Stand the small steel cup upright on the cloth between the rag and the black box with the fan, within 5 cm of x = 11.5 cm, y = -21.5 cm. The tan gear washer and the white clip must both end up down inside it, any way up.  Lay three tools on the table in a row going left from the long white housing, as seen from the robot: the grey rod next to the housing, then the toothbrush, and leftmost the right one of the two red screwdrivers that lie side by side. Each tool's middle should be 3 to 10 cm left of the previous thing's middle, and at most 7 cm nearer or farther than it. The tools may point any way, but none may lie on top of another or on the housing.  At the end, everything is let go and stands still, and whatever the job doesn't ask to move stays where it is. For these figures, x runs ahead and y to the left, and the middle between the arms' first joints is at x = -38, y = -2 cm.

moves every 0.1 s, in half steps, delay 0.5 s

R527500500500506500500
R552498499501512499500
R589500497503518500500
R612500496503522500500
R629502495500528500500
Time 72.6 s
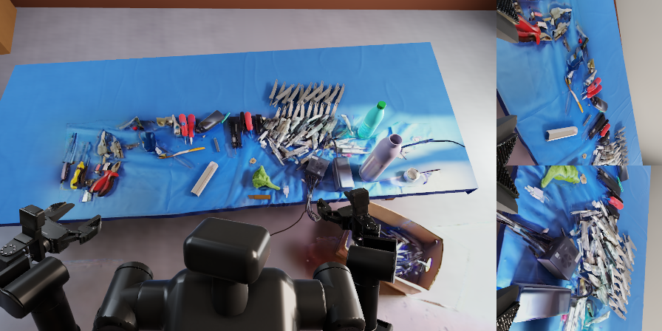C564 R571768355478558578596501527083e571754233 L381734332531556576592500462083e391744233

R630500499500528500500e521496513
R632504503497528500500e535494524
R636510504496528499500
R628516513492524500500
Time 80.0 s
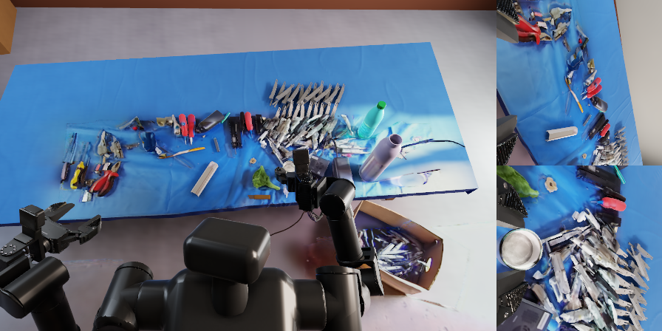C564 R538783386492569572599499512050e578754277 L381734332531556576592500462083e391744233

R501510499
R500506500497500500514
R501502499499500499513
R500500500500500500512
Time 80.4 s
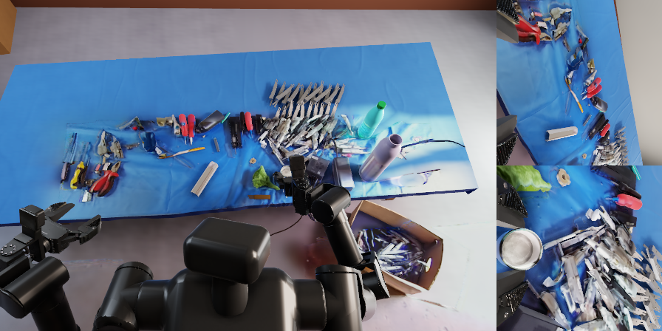C564 R536790386491570571599500513050e580754274 L381734332531556576592500462083e391744233

R500500500500500500506
hold
hold
hold
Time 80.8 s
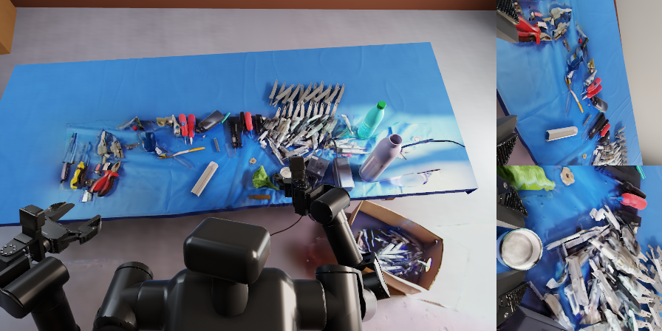C564 R537792385491571570599500513056e580754274 L381734332531556576592500462083e391744233

hold
hold
hold
hold
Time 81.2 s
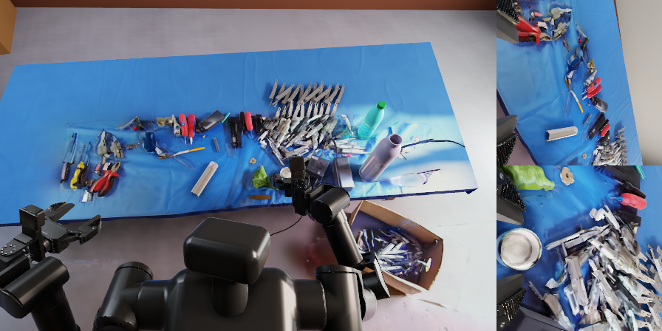C564 R537792385491571570599500513062e580754274 L381734332531556576592500462083e391744233

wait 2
R500474500
R500448500
R468436520487500499478
R438442533473498497478
R405462552463496496482e387458667
R397492558454498494492e449408667
R399512549451498491500
R419514542457498488500
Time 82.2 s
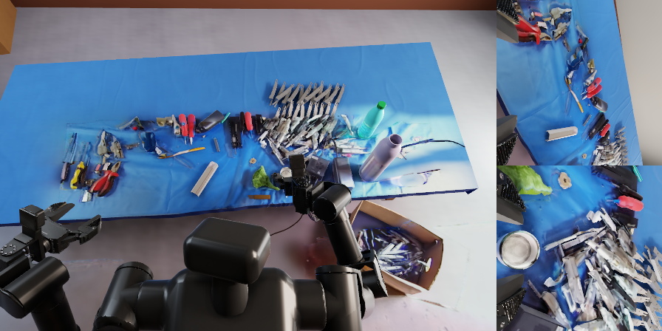C564 R535786384492575566599499513059e574752283 L381734332531556576592500462083e391744233

R448510531471498490500
R459504522481498494500
R483504509489500498500
R494502503e499480513
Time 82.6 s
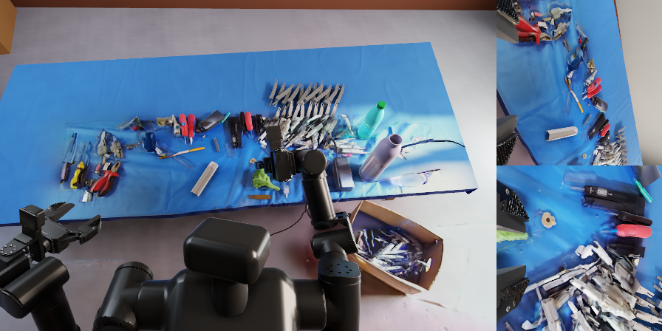C564 R513781394491591541599502516041e558742310 L381734332531556576592500462083e391744233

Re510492504
hold
hold
hold
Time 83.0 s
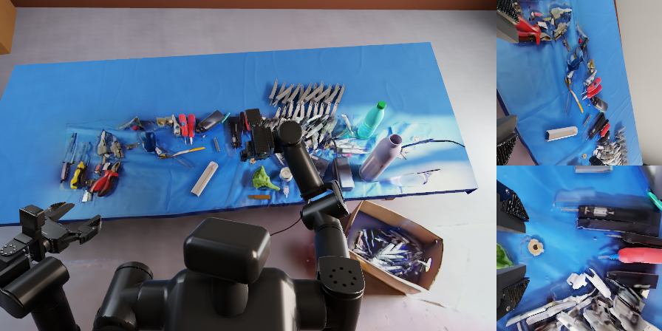C564 R504782398496596526599500517041e552727324 L381734332531556576592500462083e391744233

hold
hold
hold
hold
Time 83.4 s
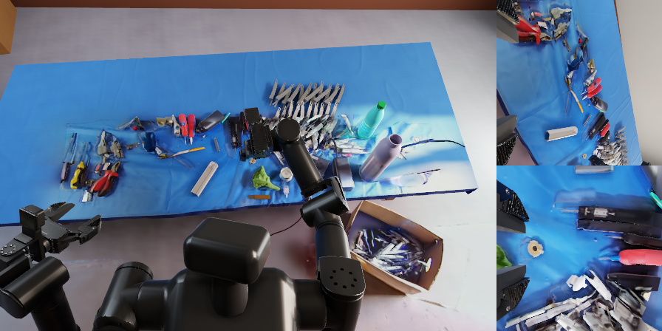C564 R505783398496597526599500517041e551725325 L381734332531556576592500462083e391744233

hold
hold
hold
hold
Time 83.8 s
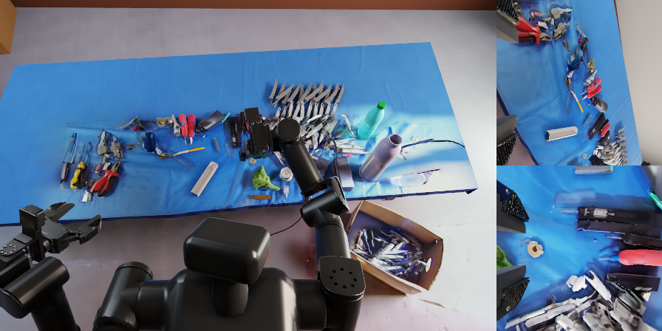C564 R504783398495597526599500517041e551725325 L381734332531556576592500462083e391744233

hold
hold
hold
hold
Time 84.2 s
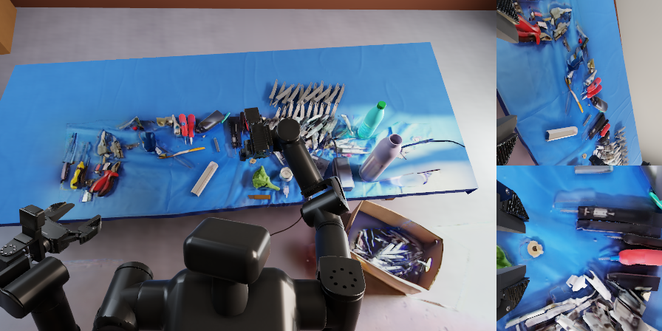C564 R504783398496597526599500517041e551725326 L381734332531556576592500462083e391744233

hold
hold
hold
hold
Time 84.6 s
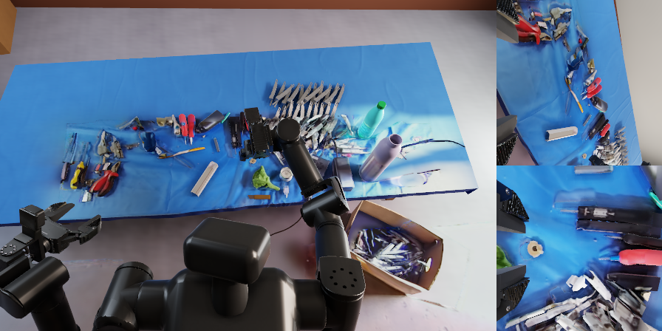C564 R504783398496597526599500517041e551725326 L381734332531556576592500462083e391744233

hold
hold
hold
hold
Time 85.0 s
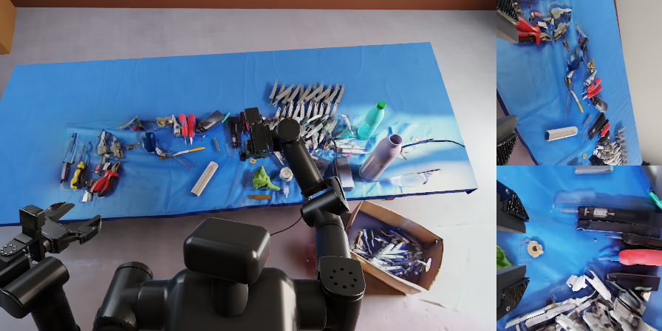C564 R504783398496597526599500517041e551725326 L381734332531556576592500462083e391744233

hold
hold
hold
hold
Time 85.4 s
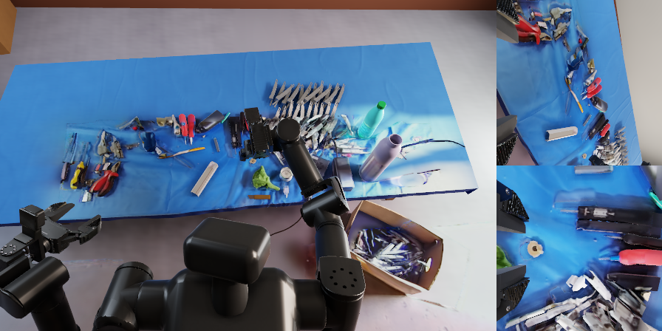C564 R504783398496597526599500517041e551725326 L381734332531556576592500462083e391744233

hold
hold
hold
hold
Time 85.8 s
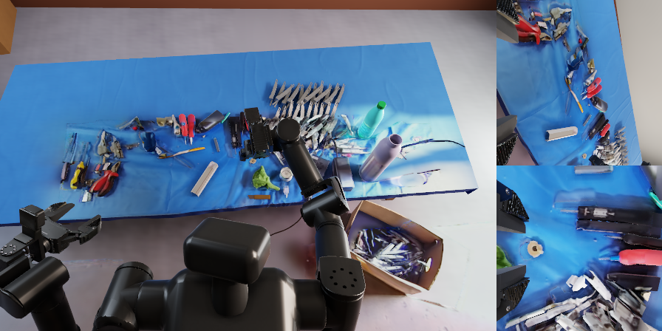C564 R504783398496597526599500517041e551725326 L381734332531556576592500462083e391744233

R499520504
R498542509
R500544506
R497534503e512488505
R497526503e513486506
R507524504
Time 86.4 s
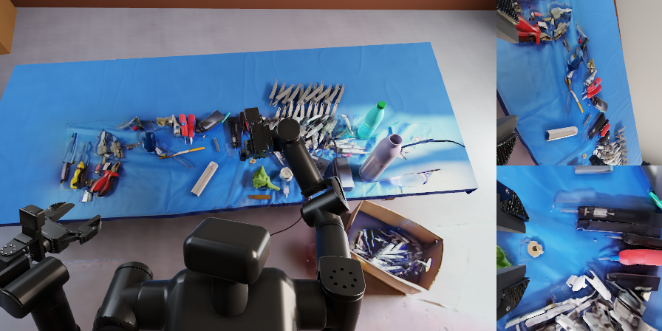C564 R504784399495596526599501517041e552725326 L381734332531556576592500462083e391744233

R504524501
R501522501
R500514500500500497494
R499506499501500499494e506494503
